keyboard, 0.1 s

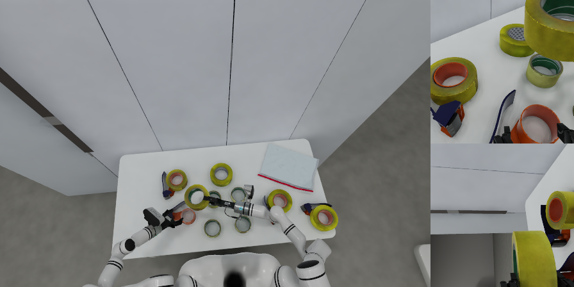R -56 1180 282, -95 18 25, 18 98 -2, 47. L -224 1284 227, 46 74 50, 79 -8 -60, 61. Camera 1397, -1 90 45, 100 2 0

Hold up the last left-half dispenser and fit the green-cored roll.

R> a3 r5 s4 k2 e2 j2 x46 L> a20 f7 s8 i1 q2 j1
